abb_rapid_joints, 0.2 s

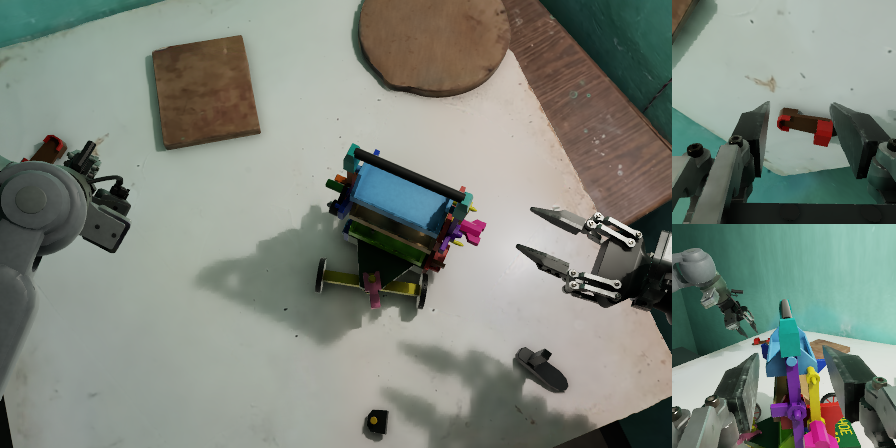R joints -43 17 -16 111 63 19 -31, 426 -70 252, 38 93 0, 93 -38 1, 48. L joints 43 -24 -12 -97 47 -10 69, 521 532 95, 47 25 -85, -83 45 -32, 44. Camera 183 140 922, 33 2 -94, 6 -100 0
T_ROB_R: MoveAbsJ [-42.5,16.8,-15.6,111.5,63.3,19.2,-31.2], vmax, fine, tool0;
T_ROB_R: g_MoveTo 47.8;
T_ROB_L: MoveAbsJ [42.8,-24.2,-12.2,-97.4,46.7,-9.5,69.2], vmax, fine, tool0;
T_ROB_L: g_MoveTo 43.6;

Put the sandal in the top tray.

T_ROB_L: MoveAbsJ [38.2,-25.7,-9.8,-92.5,49.2,-13.1,71.6], vmax, fine, tool0;
T_ROB_L: g_MoveTo 44.4;
